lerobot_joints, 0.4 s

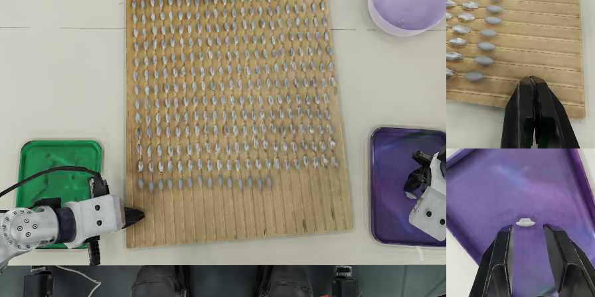R joints -66 -67 64 57 -23 -82 59, 240 -296 32, -15 9 -98, 51 86 0, 26. L joints -52 90 -93 -13 -46 -20 -27, 197 136 16, 16 -75 -64, -98 -19 -2, 0. Camera 146 12 721, 22 -1 -98, 2 -100 1
{"right_j1.pos": -66.1, "right_j2.pos": -66.6, "right_j3.pos": 64.2, "right_j4.pos": 57.4, "right_j5.pos": -22.6, "right_j6.pos": -82.5, "right_j7.pos": 59.1, "right_grip.pos": 32, "left_j1.pos": -51.5, "left_j2.pos": 89.9, "left_j3.pos": -93.4, "left_j4.pos": -12.9, "left_j5.pos": -45.6, "left_j6.pos": -19.8, "left_j7.pos": -26.8, "left_grip.pos": 0}

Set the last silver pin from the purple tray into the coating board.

{"right_j1.pos": -65.6, "right_j2.pos": -65.7, "right_j3.pos": 61.4, "right_j4.pos": 59.2, "right_j5.pos": -30.0, "right_j6.pos": -83.6, "right_j7.pos": 54.4, "right_grip.pos": 32, "left_j1.pos": -51.2, "left_j2.pos": 89.9, "left_j3.pos": -94.1, "left_j4.pos": -12.8, "left_j5.pos": -45.4, "left_j6.pos": -18.3, "left_j7.pos": -26.7, "left_grip.pos": 0}
